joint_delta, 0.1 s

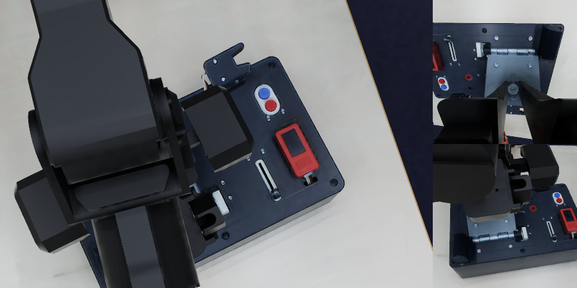R joints -1 94 79 -76 -1 -12, 284 -5 136, -3 1 -100, 18 -98 -1, 12. Camera 405 27 764, -21 6 -98, 28 96 0

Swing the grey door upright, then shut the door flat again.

R497480455529500498495
